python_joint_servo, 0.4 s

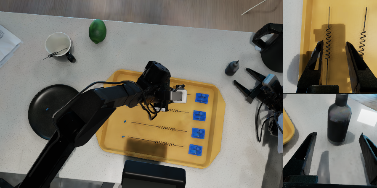R joints -8 157 -87 -72 61 -11, 552 -265 45, 57 80 -18, 81 -58 0, 59. L joints -35 141 -101 4 -7 56, 441 -32 59, 27 -54 -79, -96 -10 -26, 29. Camera 144 24 1118, 26 4 -96, 17 -99 0
right.servo_j([-0.133, 2.738, -1.524, -1.265, 1.065, -0.200])
right.gripper.move(0.059)
left.servo_j([-0.614, 2.458, -1.769, 0.076, -0.129, 0.973])
left.gripper.move(0.029)

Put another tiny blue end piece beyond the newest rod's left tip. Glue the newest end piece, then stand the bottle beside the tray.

right.gripper.move(0.060)
left.servo_j([-0.477, 2.210, -1.311, -0.017, -0.068, 0.820])
left.gripper.move(0.022)
